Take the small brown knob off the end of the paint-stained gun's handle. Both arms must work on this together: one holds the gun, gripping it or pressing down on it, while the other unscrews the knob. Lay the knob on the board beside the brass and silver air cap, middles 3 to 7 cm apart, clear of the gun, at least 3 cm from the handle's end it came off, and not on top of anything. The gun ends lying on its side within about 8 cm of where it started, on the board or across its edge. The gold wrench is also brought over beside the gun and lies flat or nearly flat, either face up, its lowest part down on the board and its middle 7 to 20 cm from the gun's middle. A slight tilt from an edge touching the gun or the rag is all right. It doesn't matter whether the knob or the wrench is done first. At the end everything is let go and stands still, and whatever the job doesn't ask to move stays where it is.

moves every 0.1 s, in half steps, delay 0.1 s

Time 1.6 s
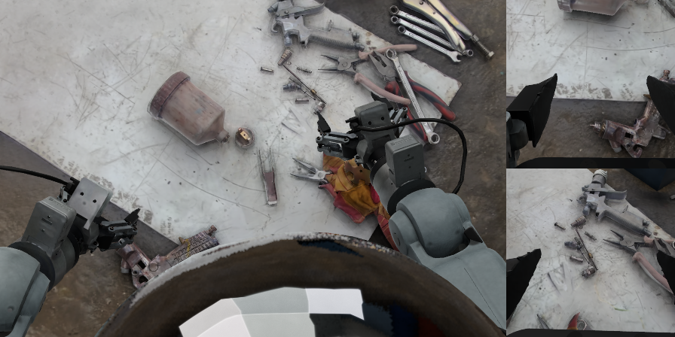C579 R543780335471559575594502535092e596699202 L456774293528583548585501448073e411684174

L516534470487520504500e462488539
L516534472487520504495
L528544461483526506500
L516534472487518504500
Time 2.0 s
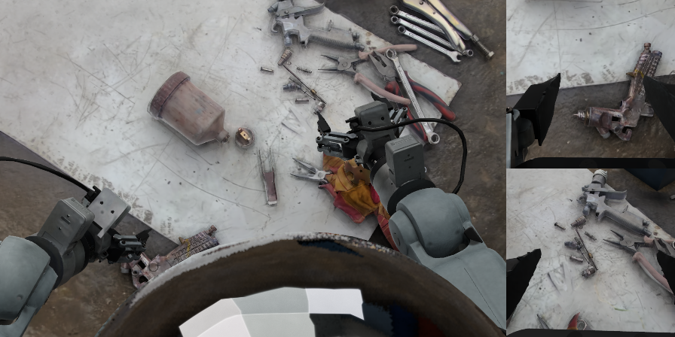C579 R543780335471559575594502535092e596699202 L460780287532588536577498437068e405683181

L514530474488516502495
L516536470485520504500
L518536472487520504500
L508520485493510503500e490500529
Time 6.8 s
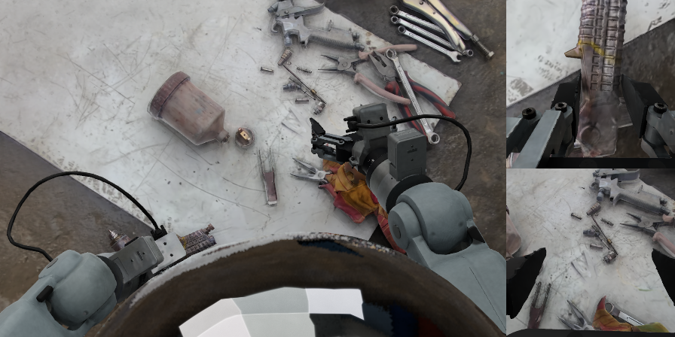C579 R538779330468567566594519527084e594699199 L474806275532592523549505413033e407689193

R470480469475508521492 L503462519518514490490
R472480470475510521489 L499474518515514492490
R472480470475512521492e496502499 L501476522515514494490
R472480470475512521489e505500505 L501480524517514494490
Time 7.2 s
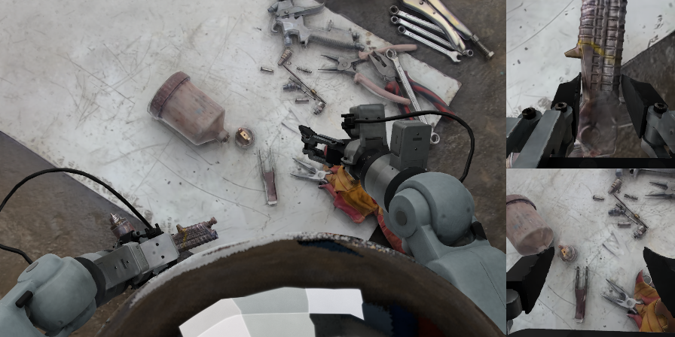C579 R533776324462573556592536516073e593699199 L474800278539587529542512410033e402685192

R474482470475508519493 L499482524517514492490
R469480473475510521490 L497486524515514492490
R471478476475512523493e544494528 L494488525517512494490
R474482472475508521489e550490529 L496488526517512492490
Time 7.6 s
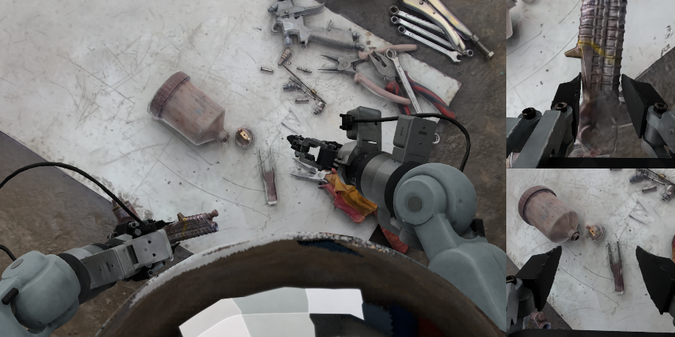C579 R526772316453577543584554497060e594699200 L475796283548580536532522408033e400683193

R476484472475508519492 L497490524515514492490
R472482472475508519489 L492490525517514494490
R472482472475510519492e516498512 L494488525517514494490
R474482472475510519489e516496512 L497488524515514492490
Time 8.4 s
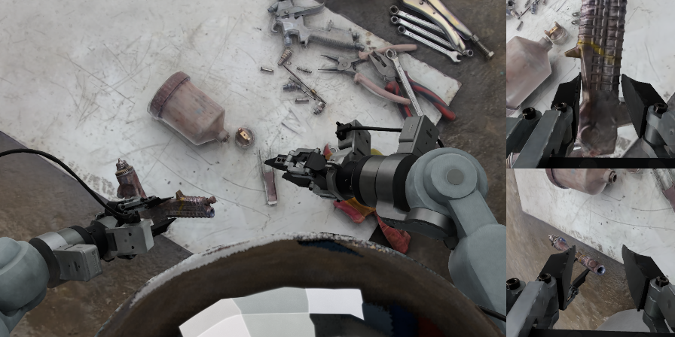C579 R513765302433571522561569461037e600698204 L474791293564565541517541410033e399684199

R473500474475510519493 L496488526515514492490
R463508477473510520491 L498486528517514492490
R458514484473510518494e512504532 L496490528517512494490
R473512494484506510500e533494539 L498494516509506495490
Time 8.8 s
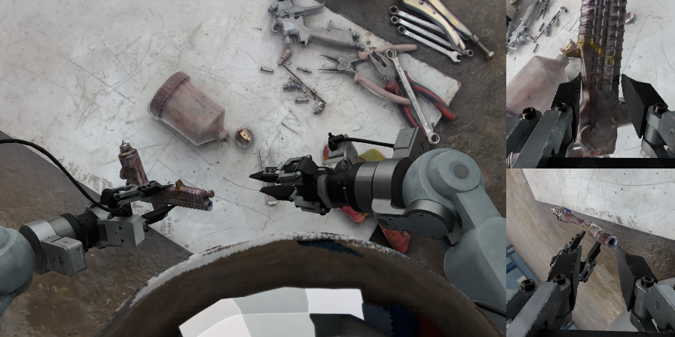C579 R506764297424564514546568443027e603697207 L474789298572556541510550414033e401685203

R484518496491502505500 L499494510507504497490
R480518501491502507500 L501492508507504497490
R478516501491504507500e513500534 L502492512507504497490
R482512501493502505500e525494538 L503494510505504497490
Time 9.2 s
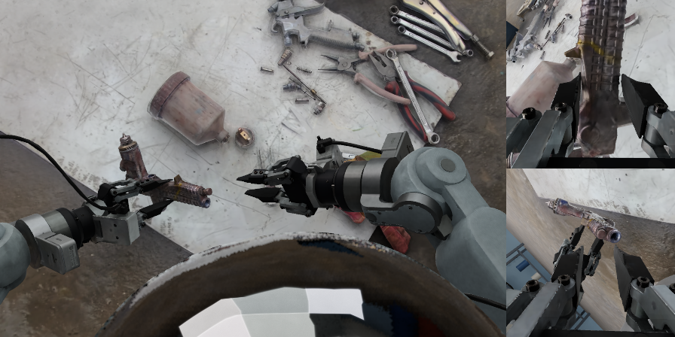C579 R501767297421560511540566436025e605698213 L473788299574553541508554416033e401686205

R490514499494500501500 L503494508
R490512503495502503500 L501494506504502499490e492494515
R488510502495502503500e511498524 L501492506e490492517
R486510500493502505500e516496531 L499494504503502496490
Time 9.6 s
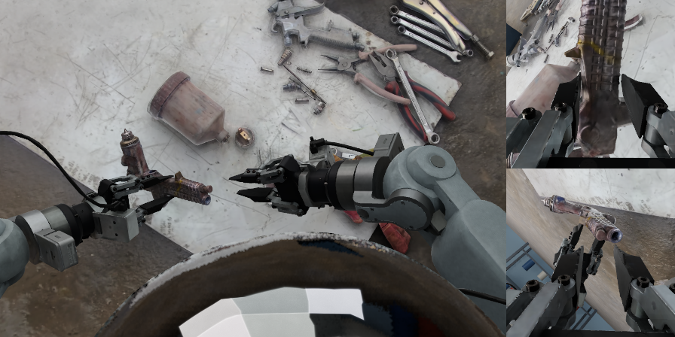C579 R498769297419558510538564433025e607698218 L474788301575551541507556417033e401687207

R492510501 L501494506505502497490
R498508500 L501496504
R498502502 L504494503
R500502502 L504494503
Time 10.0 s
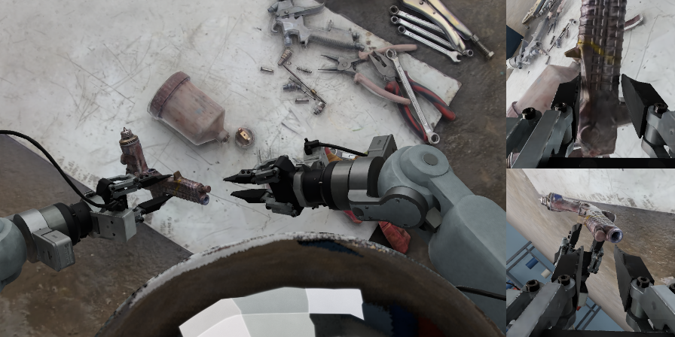C579 R497770297418557509537563432025e609697221 L473788301576550541506557418033e401686208

L504494503
L502494502
L502496502
L502496502
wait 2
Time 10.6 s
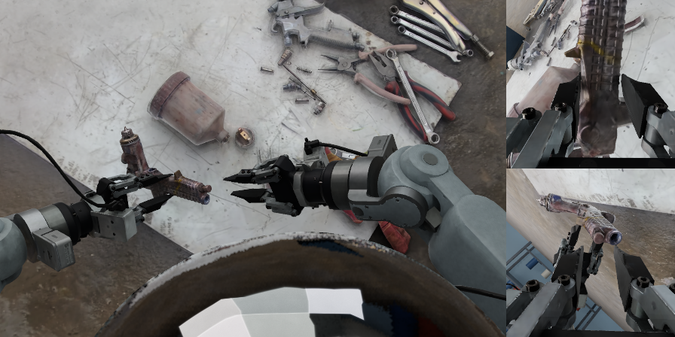C579 R497771297418557509536563432025e609697221 L474787301577550541506557418033e401686208

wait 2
R484508500498502498500
R472514498
R472510496500502498500
R482512499
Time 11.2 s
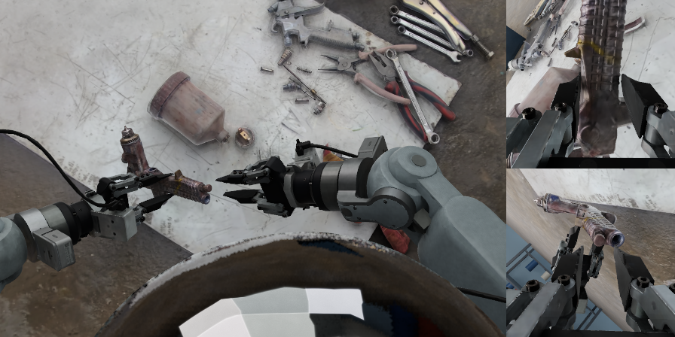C579 R493772297419558510537562431025e606699222 L474787301577549541507558418033e401686208

R482510499498502498500e502502516
R484510500e503500519
R492506499
R496508499500502500495
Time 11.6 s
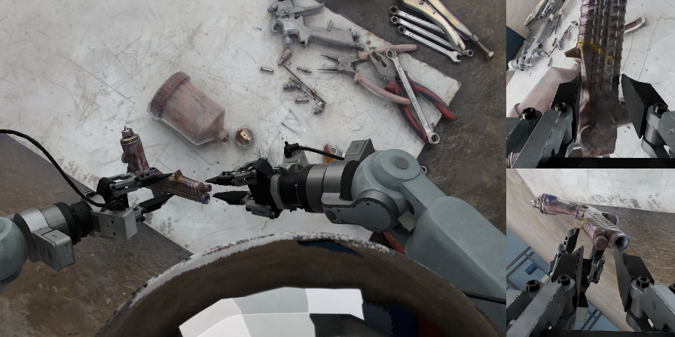C579 R489774297420559510536562430025e605700223 L474787301577549541507558419033e401686208

R492510501500502500495
R492506499
R492506499e502500512
R492508503e502500514
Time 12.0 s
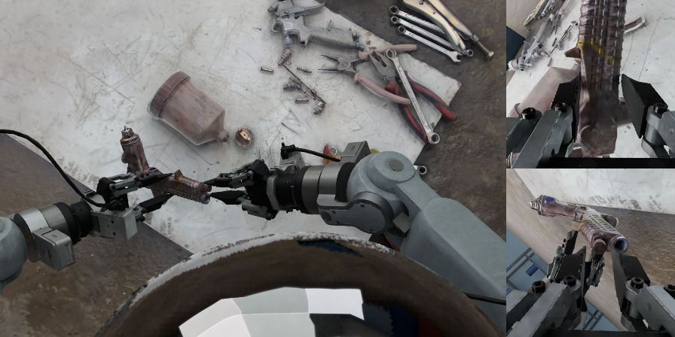C579 R488775297420559511536562430021e604700224 L474787301577549541507558419033e401686208

R496508499
R502504500500500498479
R502502500500500500479
R502500500500500500487
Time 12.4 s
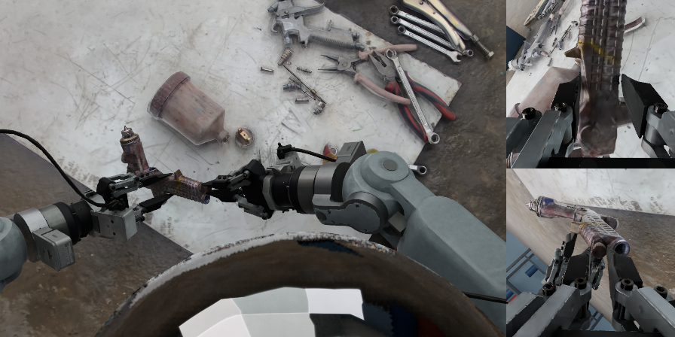C579 R487776297420559511536562430013e604701225 L474787301577549541507558419033e401686208

R502500500500500500489
R502498500500500500489
R502500500500500500489
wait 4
R500500500535472495490
R500500500572446490490
R500498498583438487490
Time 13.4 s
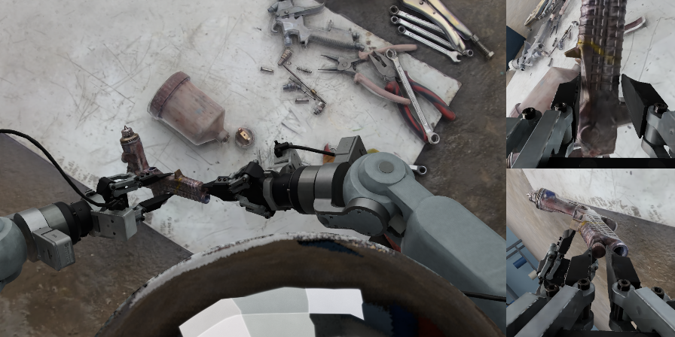C579 R487777297420559511542568440011e605700227 L474787302577549541507558419033e401686208

R500498498583436487490e550468574
R500498498585436488490e547464581
R501498496585434488490
R501498496582436489490
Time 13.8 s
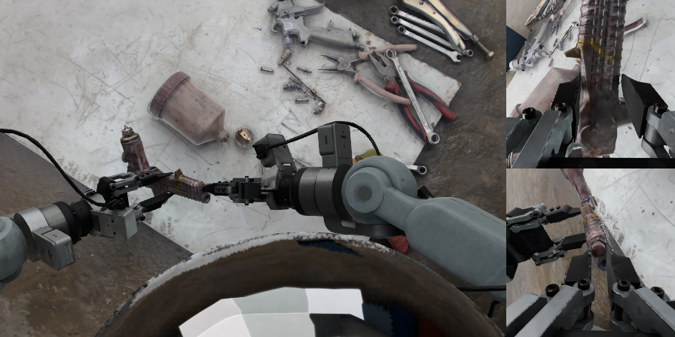C579 R487776297421560512561576525011e615693241 L474787302577549541507558419033e401686208

R498496498582436489490
R498498498583436487490
R498498498583436487490
R496496497582436489490
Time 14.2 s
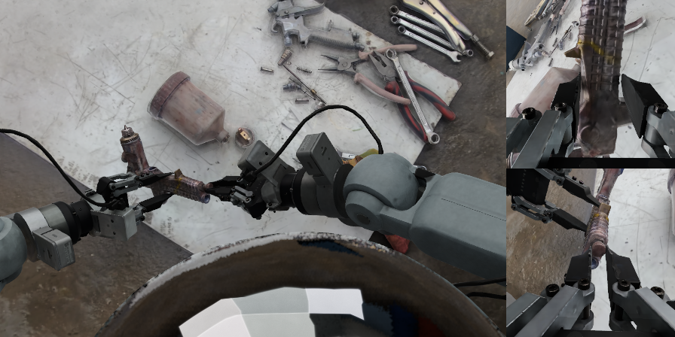C579 R488776297421560512538533586011e619688253 L474787302577549541507558419033e401686208

R499496496582436489490
R497498495582436489490
R497498495582436489490e500486528
R501494494545462494490e505490511
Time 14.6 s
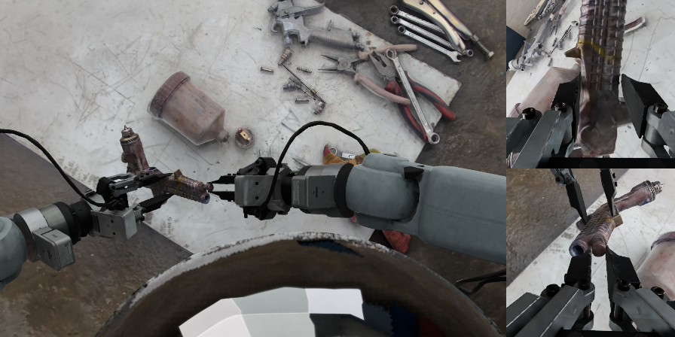C579 R488776298421560512492471595011e620683261 L474787302577549541506558419033e401686208

R507490495508492499490
R509488495
R509490495
R505494497
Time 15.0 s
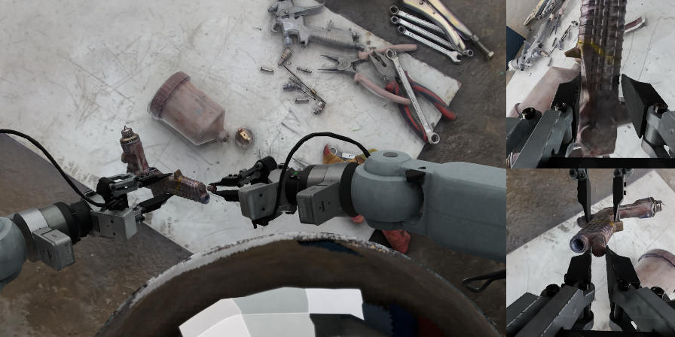C579 R490775297421560511482460590011e622681262 L474787301577549541506558419033e401686208

hold
hold
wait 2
R520492517493510489490 L505508491487490504490
R539484536487520478490 L511516479476480511490
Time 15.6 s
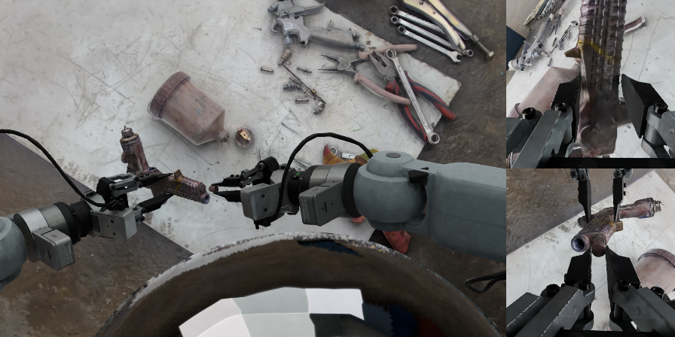C579 R490774297421560511482460590011e622681262 L474787301577549541506558419033e401686208

R535494551489520478490 L523512467476482511490
R524516556489520480490 L529506470479484507490
R515520538492512487490 L521500483485490504490
R513524540492512487490 L517502482485488506490
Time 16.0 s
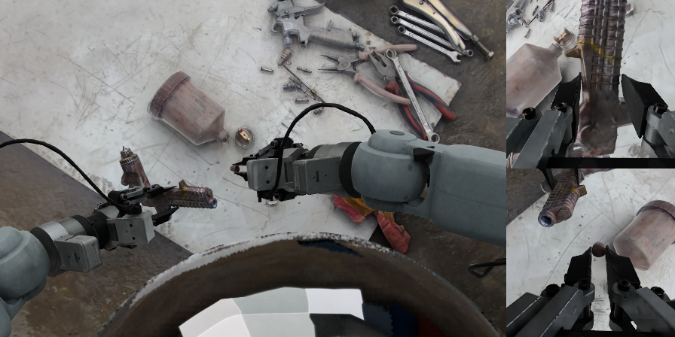C579 R499776306435574515491472596011e623679264 L476792296565564542516542411033e400684203

R523536550489518480490 L513510480480482509490
R514524542494514485490 L517504478485488504490
R514524542494514485490 L519504482485488504490
R522536547489518480490 L515510482479484509490
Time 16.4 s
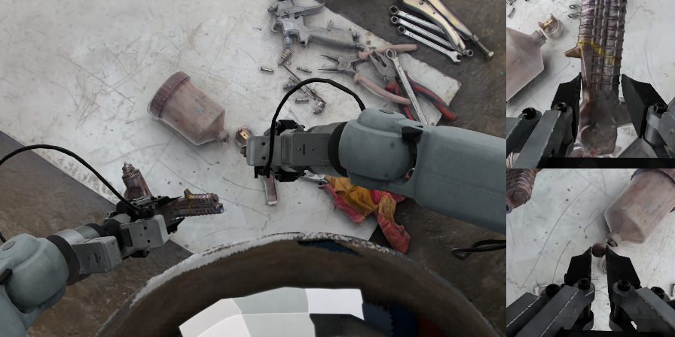C579 R503782314446582517499479598011e619681267 L477794293556572540524532408033e400684200

R514524542492514487490 L521504483485490506490
R516524545492514485490 L523502483487488504490
R526536548489518478490 L515512478479482509490
R512524542492514487490 L519506480485488506490
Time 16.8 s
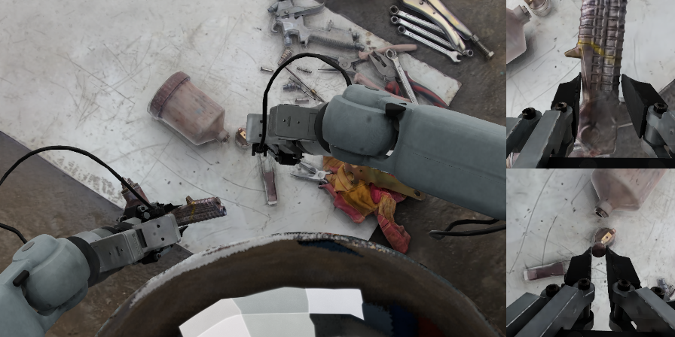C579 R508789321459590515508487599011e613684271 L478797289547581536533521408033e402686199

R516528543492516487490 L522504487487488504490
R526542548489520478490 L513516480479482509490
R513530538492514485490 L516510484485488506490
R519538537497508481490 L518514488485488504490
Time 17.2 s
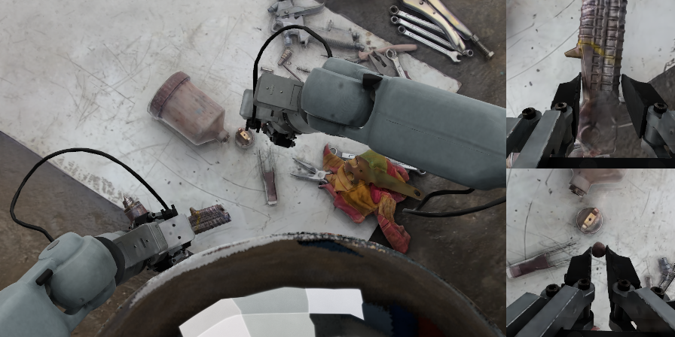C579 R511795329471595512520493598011e604683280 L481800285538588530542512410033e406689199

R517556523491514480490 L508528483481484507490
R515548524494508483490 L512524486485488506490
R511540522498506488490 L507526497489492505490
R509538509497508490490 L500532500491492505490
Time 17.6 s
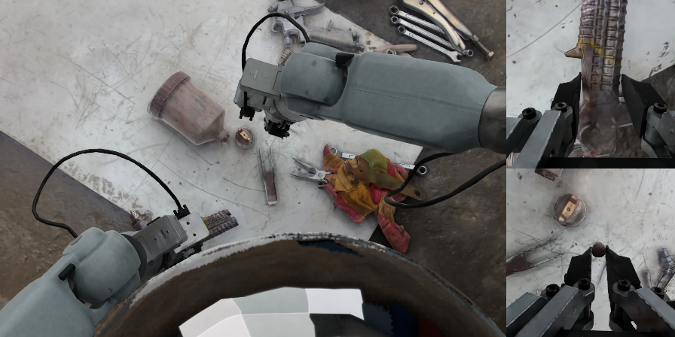C579 R513804333482598509527496596011e593678293 L483804282532592523550504413033e411693200

R501532504497506492490 L498532500492494503490
R501526506499504494490 L498526498493496503490
R503522508499504496490 L496520501495496503490
R499514504e478490515 L502512500
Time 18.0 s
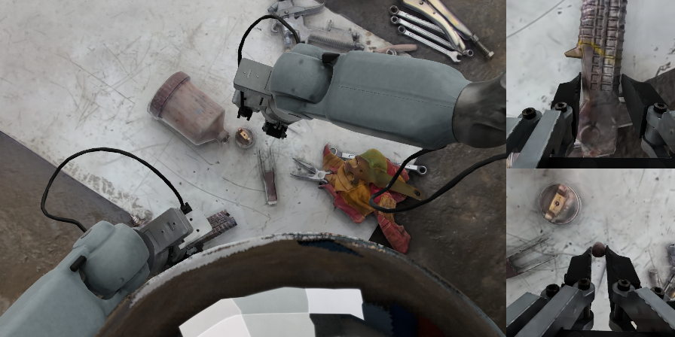C579 R514810333487599508530497595011e587679295 L482809282529594520553501415033e414696202

R500512500e481486518 L500510502
R501510506 L500512502
R499508506 L500510502
R497510504 L502510502
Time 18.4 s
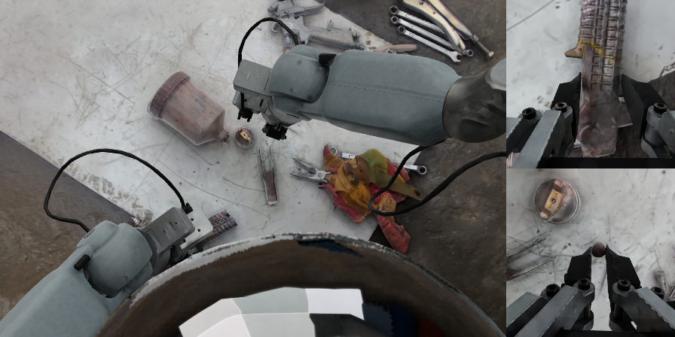C579 R514813333488599507531497595011e584677297 L482812282528594519554500416033e416697203

R498514502e480490513 L500512502e514508498
R500512500e479486517 L500510502e513508496
R501502508 L502504498
R499498508
